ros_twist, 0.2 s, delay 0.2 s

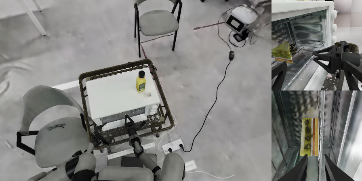R 384 51 126, 92 40 2, 2 1 -100, 25. L 273 143 204, 72 -69 0, -69 -71 -14, 89. Camera 61 -28 1296, 41 2 -91, 7 -100 0

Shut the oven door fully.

right_twist: {linear: {x: -0.016, y: -0.008, z: 0.007}, angular: {x: 0.00, y: 0.00, z: 0.00}}
right_gripper: {position: 0.026}
left_twist: {linear: {x: 0.000, y: 0.000, z: 0.000}, angular: {x: 0.00, y: 0.00, z: 0.00}}
left_gripper: {position: 0.090}
